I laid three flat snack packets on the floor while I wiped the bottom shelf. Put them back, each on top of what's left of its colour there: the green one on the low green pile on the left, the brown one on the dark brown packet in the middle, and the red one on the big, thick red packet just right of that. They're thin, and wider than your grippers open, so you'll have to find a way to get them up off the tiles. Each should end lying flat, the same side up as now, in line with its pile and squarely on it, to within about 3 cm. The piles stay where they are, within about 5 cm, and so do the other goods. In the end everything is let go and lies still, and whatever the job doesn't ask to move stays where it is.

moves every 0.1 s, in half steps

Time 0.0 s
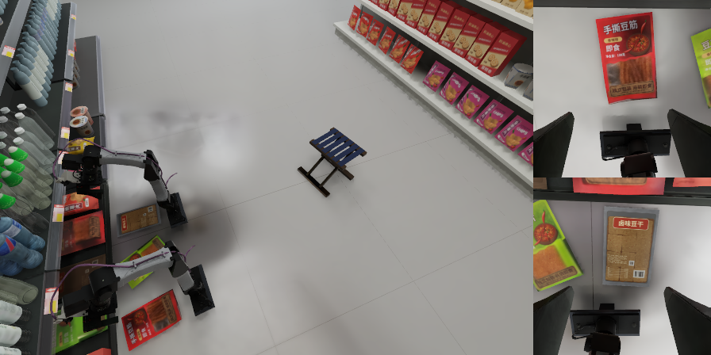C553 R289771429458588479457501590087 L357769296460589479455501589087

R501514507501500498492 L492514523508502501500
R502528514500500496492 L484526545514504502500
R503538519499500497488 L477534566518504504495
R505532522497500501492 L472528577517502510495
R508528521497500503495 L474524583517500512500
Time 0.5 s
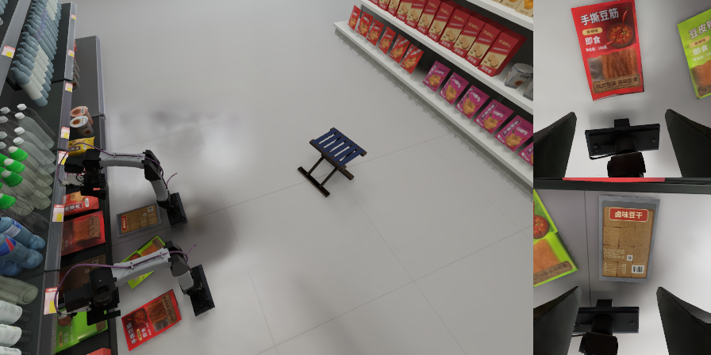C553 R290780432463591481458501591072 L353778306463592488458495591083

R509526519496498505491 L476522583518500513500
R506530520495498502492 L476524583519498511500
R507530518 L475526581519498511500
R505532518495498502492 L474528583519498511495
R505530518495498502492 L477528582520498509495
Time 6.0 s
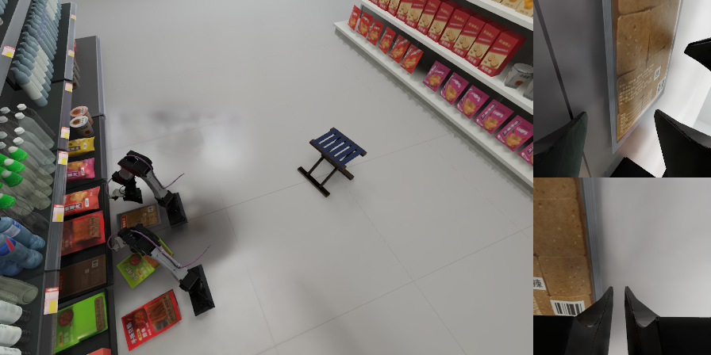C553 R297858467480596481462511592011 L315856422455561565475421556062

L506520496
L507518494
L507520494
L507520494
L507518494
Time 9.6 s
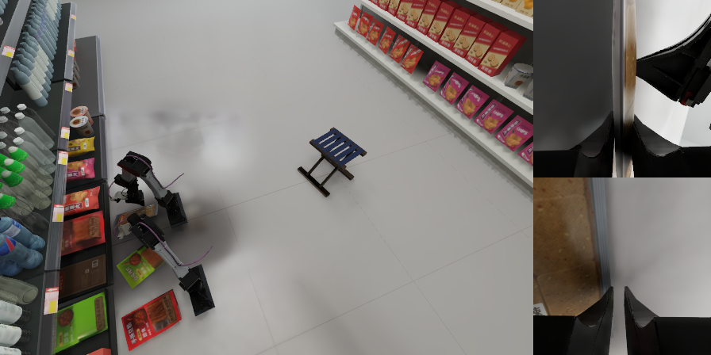C553 R301861465483596479463514592010 L312850441441550563478414547012

R469442550 L531410503511508509490
R454428558504498511500 L531378503518510513490
R455444548508496512500 L519380506520508513490
R460464537510496513500 L503386512520506513490
R474482523507496510500 L494390517520506513490
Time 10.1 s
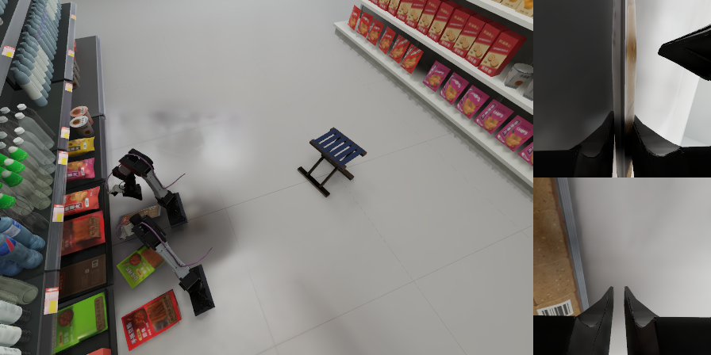C553 R298853470482596477463516592010 L317848439442551563477415548012

R480486520507498508500 L494392519520506513490
R479486521507498508500 L494392519520506513490
R482486520506498505500 L492392518519506515490
R483488519506498505500 L491400516518504514490
R486492516506500505500 L492422512515502511490
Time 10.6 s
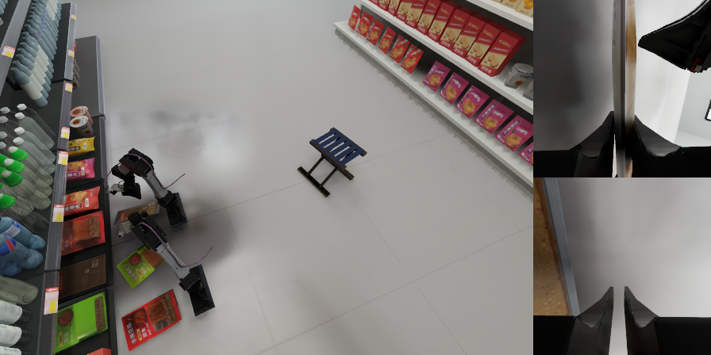C553 R296852471481595477462514591010 L317839441442545568482412543012

R496496509 L495452506510500507490
R497498507 L497480501
R498500505
R498502504
R497500503
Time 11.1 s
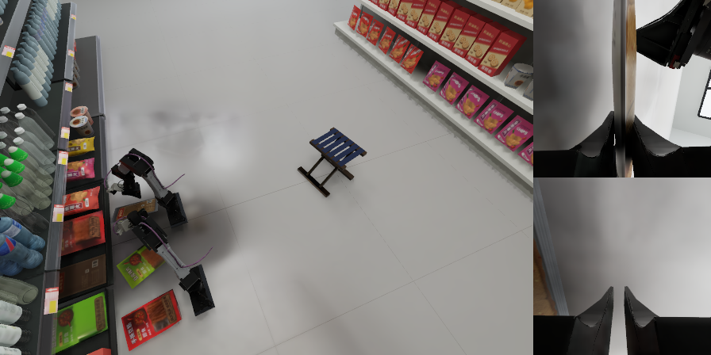C553 R296851472480596479462512592010 L316835442441542569484410540012

hold
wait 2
L504478486
L511456476
R496496485496500505500 L513436462504500502490
R490492469492502507500 L505426450
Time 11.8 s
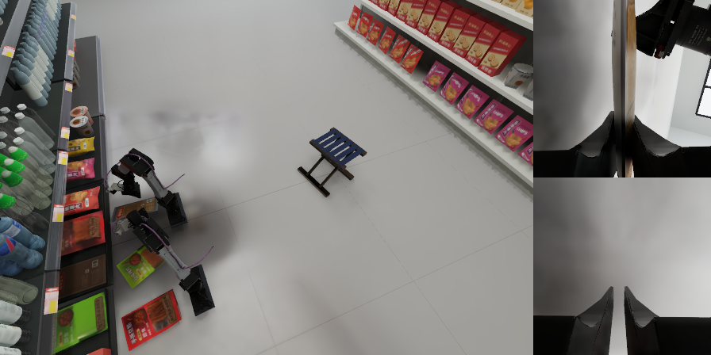C553 R295851472478596480462511592010 L319828438441540570485409539012

R490492458489504510500 L501440444
R494488436483504510500 L495454437500500500490
R499488414479504508500 L494462434500500500490
R500488408480504506500 L494470434
R500484408478506505500 L489472432500502500490
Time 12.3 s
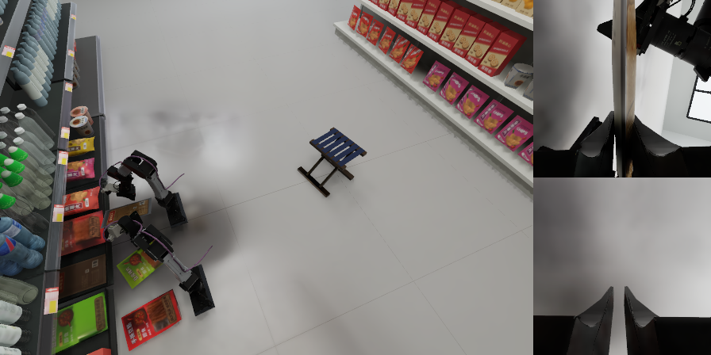C553 R289846463467591476462510592010 L317815425439538569484408536012

R501482409478506505500 L485474430
R504484412479506504500 L485480430
R504482412479506504500 L482486428499506502490
R504484412477508503500 L479490429499508502490
R506486417479508502500 L480496432500508500490
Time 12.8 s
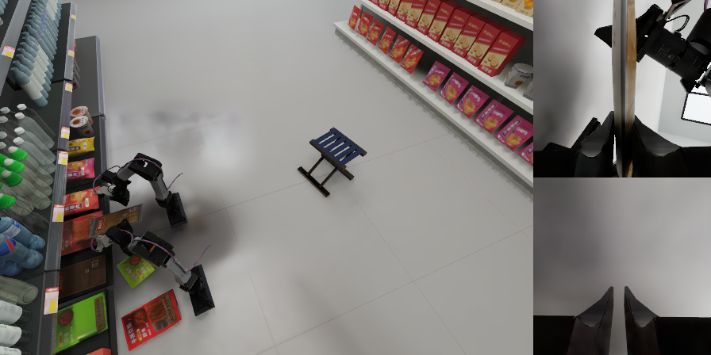C553 R285839449457585470462514592010 L311809409437536569484407533012

R506486417478508501500 L478498431500508500490
R507484416479508502500 L474496431499508502490
R507486420480506500500 L474494436499508502490
R509488421480506500500 L465492436500508504490
R508490423480508500500 L458488437501508507490
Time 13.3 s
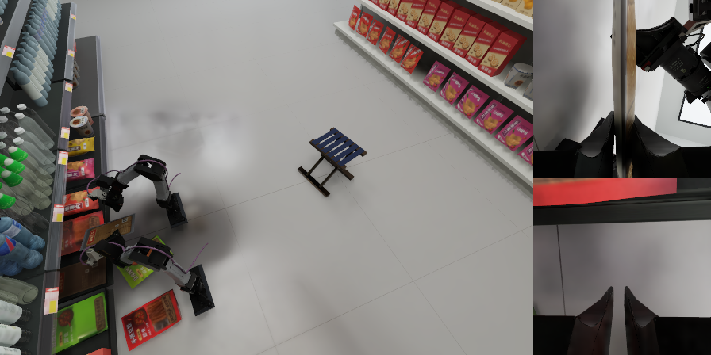C553 R280832435449577463462518591010 L306809394437536569482407532012

R508492427483508499500 L454490440501508507490
R508492429483508499500 L451508439501508503490
R505494430485510500500 L451526439501508498490
R505498434486510498500 L452534441501508498490
R505500434487510499500 L450534440501508498490
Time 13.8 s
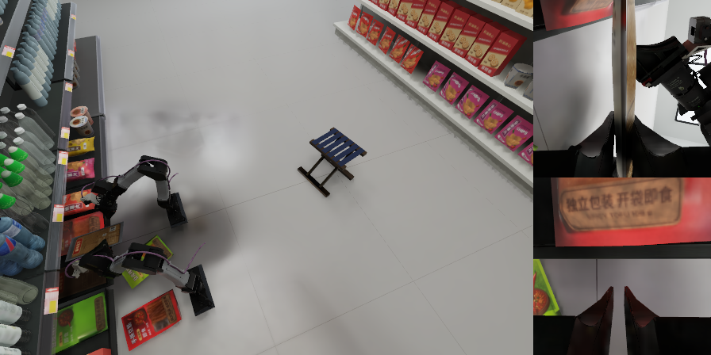C553 R277825420441568457462524589010 L297808380436532570485406530012

R503502434487510499500 L448532440502508501490
R504504438489510500500 L449532442502508501490
R501508439490510498500 L448536440503508499490
R497510437490510498500 L446540439503508499490
R496514439490510498500 L447540441503508499490
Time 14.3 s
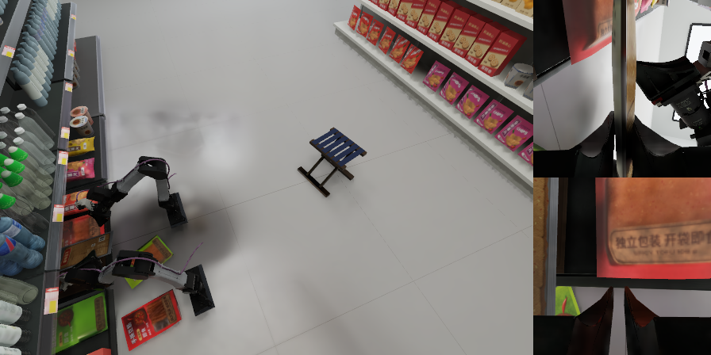C553 R273819406435558452461529587010 L287811366436530570486405528012

R491520437490510498500 L447546441501508498490
R487522435492510499500 L447548443503508499490
R488524438492510499500 L448548444502506501490
R483524435491510500500 L448554444503506499490
R477522433490512502500 L447558443503506499490
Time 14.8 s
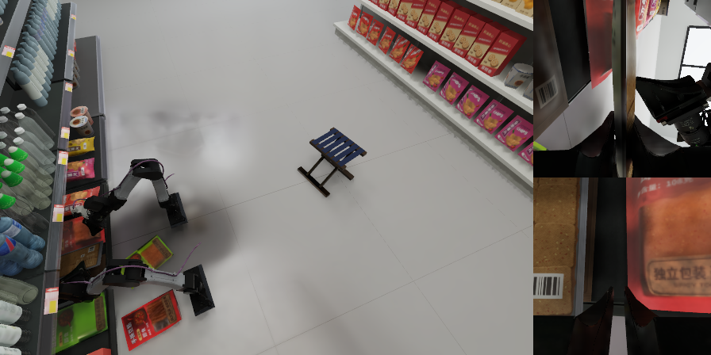C553 R270819392430550449461533586010 L276816355436529571486405526012

R478526436492510503500 L449558447503506499490
R477536435492510503500 L468562468495506496490
R472542430491510505500 L485562489485506493490
R478546442493510501500 L490554502484508497490
R498552440499508497500 L487548501482506501490
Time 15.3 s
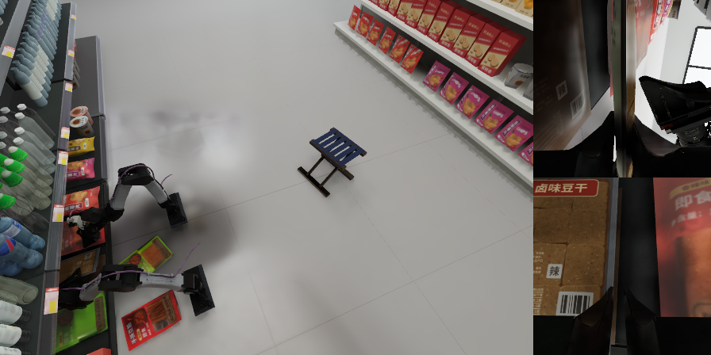C553 R264822378425540448461537585010 L272821349438534570483406530012

R512550435500508496500 L486550502483504499490
R518548420502506496500 L489556506485502495490
R512542448502506495500 L490552509488504497490
R512554459502506495500 L490546507493504497514
R509566460502508496500 L491540505495504498507
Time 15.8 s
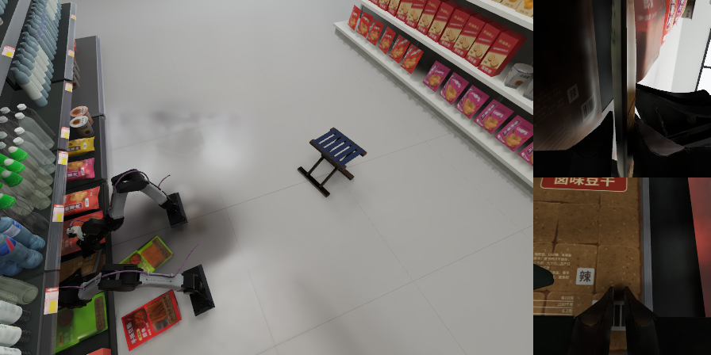C553 R266827366424539448461537584010 L271824349438539568483408537018

R513574466502506495500 L490538502493502497520
R514572482506504492500 L490540502490502493513
R513558495506502492500 L489536504484504491524
R514554498506500492500 L489534504478504490516
R515550496506500492500 L488528503476504496521
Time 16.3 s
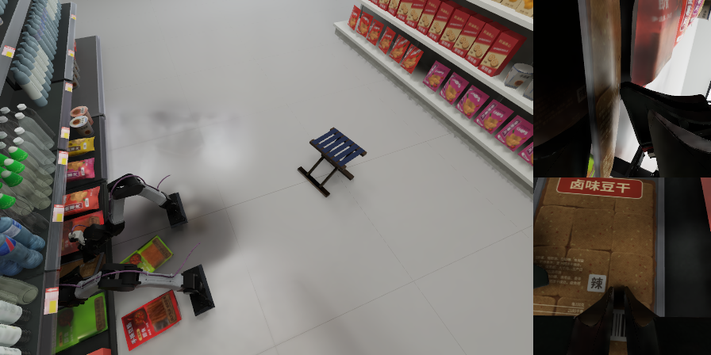C553 R265831363422537449463538585010 L270825349441547565478413544053

R517548497507500490500 L487532499474502495512
R519548497507498490500 L501538468480502495507
R519548497509498491500 L510540439486502498500
R519550497509498491500 L513538436492502499500
R519548497509498491500 L519530419
